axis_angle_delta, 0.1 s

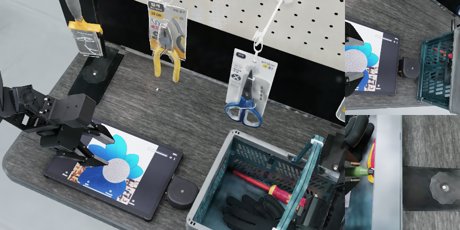R 529 -231 43, 22 18 -96, 4 -98 -18, 14. L 464 177 105, 26 -58 -77, -96 -24 -15, 39. Camera 121 -151 943, 48 25 -84, 45 -89 0

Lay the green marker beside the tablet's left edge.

right position: 0.2 -0.1 0.1; rotation: -0.19 -0.01 -0.98 0.1; gripper: 0.0
left gripper: 4.0
